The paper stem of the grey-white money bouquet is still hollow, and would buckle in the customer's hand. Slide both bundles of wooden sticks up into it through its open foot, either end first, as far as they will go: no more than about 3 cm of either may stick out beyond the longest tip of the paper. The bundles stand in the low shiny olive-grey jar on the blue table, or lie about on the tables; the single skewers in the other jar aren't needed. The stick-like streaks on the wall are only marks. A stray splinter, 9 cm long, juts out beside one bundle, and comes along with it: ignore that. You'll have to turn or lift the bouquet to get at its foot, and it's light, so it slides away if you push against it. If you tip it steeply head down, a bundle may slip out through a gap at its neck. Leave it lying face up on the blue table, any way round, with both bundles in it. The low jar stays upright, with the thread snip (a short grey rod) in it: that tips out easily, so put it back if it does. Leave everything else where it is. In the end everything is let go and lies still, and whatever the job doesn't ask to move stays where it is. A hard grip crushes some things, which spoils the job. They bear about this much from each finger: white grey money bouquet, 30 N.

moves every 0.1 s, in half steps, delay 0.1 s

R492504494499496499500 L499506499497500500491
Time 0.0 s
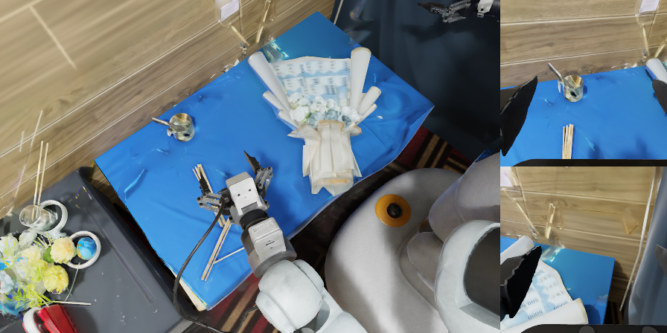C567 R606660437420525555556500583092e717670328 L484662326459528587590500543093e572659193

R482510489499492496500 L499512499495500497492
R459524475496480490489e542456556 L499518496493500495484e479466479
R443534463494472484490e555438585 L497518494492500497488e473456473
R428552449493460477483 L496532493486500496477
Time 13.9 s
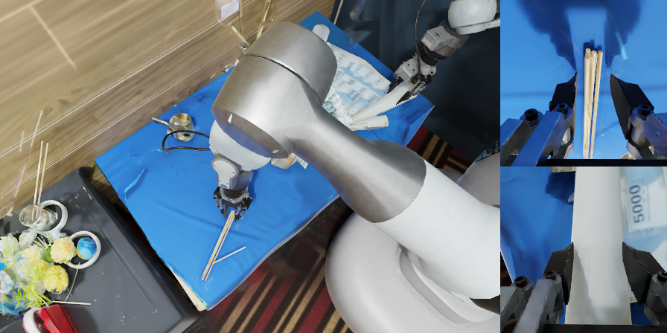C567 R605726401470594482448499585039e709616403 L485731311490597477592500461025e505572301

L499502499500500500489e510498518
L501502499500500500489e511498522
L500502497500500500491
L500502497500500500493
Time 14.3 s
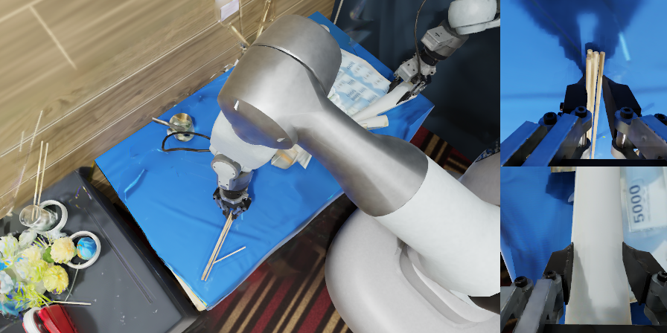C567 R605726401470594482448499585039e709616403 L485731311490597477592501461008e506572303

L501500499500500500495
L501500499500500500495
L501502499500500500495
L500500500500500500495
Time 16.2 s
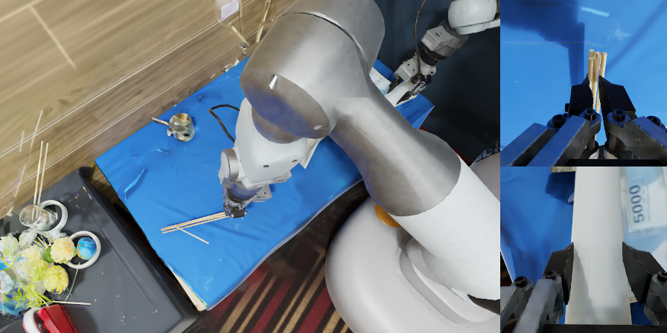C567 R605726401470594482448499585039e709616403 L482722313474597499509501400007e512560300

L500500500500564500500
L500500497499564499500e496496487
L496498498499564499500e490496477
L496500501500564500500
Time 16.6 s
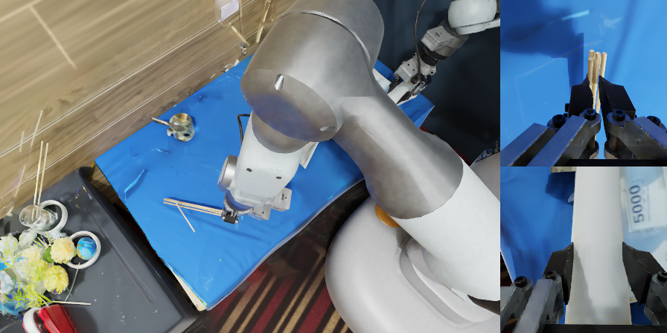C567 R605726401470594482448499585039e709616403 L482722313476597509467501406007e512560299

L496500501500564500500
L496500498499564501500e495502491
L493500498499564501500e488504484
L493500504503564500500
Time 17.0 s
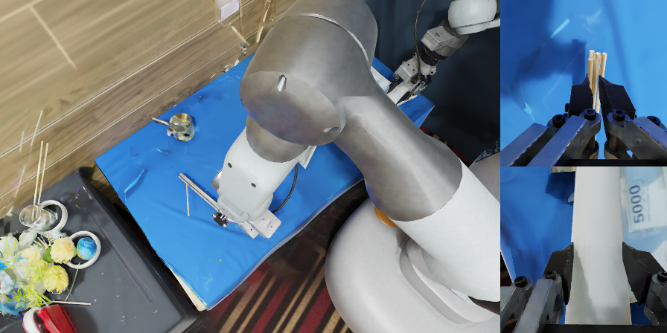C567 R605726401470594482448499585039e709616403 L483722314485597520423501437007e512560299

L490498504501564501500
L490500498499564501500
L490500504501564501500e492510497
L489500502501564501500e486512491
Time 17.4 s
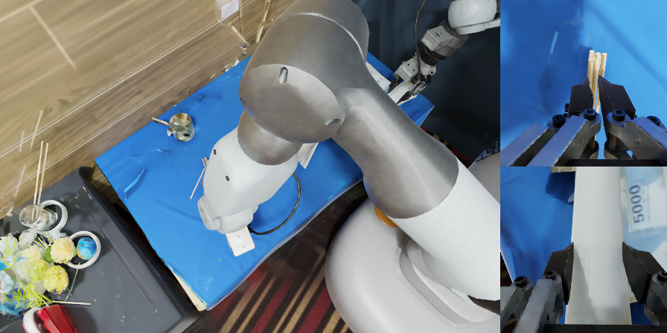C567 R605726401470594482448499585039e709616403 L482722314494597524403501474007e511562300

L490500504501564501500
L488500505501566501500
L488500505500566503500e491516502
L487500504500564503500e486512491
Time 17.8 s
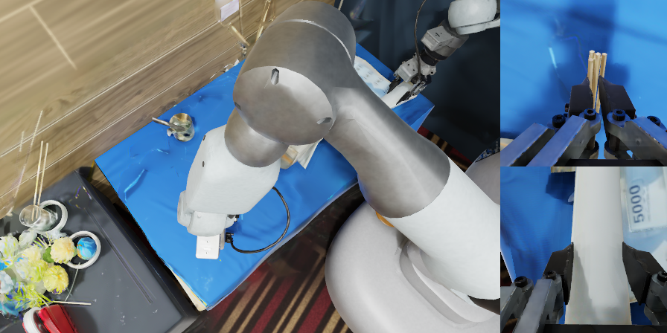C567 R605726401470594482448499585039e709616403 L482722313506597524402501522007e510565301

L490500509503564500500
L491500508501562499500
L490500504500558500500e485512484
L488500505500542503500e480502462
